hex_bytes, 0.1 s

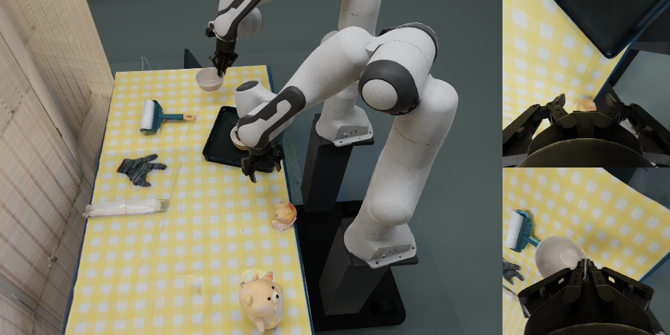R -120 998 1270, -18 97 -13, 79 22 57, 5. L 49 1032 777, 19 95 -24, 88 -5 47, 85. Camera 1142, 0 79 62, 100 0 0

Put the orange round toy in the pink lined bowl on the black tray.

800800800800800800FFB79180E8318177D7813001
